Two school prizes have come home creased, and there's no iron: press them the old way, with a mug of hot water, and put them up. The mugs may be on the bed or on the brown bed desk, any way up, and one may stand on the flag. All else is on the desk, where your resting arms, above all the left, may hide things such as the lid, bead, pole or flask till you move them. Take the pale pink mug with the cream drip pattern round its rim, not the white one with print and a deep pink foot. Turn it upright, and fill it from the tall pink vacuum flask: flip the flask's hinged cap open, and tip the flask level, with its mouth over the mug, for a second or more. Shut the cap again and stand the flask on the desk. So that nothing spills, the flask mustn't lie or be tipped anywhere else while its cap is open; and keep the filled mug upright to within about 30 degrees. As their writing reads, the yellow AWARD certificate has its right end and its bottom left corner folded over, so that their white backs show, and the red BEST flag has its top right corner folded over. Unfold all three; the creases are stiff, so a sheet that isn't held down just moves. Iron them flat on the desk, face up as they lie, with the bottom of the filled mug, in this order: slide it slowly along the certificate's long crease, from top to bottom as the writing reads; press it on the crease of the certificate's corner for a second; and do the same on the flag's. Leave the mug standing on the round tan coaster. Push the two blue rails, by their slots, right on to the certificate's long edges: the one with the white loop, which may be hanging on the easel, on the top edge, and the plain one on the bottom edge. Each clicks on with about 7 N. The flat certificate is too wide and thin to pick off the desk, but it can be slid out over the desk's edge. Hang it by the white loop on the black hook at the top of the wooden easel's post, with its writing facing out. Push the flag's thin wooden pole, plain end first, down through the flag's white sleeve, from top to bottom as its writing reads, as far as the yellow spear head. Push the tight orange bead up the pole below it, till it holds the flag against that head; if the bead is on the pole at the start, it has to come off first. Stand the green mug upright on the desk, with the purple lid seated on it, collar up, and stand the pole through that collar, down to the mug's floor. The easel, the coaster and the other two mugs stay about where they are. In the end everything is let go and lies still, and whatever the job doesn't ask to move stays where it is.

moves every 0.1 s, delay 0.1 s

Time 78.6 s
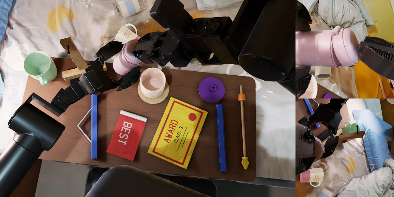C574 R492647325433569529539500592000e597609263 L490675333573525563555533423064e404643217

R505507497
R504506498
R502504499
R500502499
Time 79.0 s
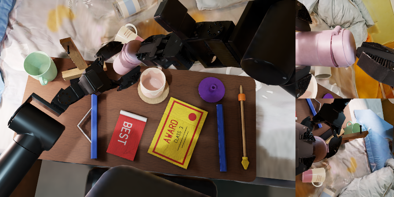C574 R493648324433569529539500592000e599610261 L490675333573525563555533423064e404643217

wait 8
R500504500
R498506501
R498504501
R498503501
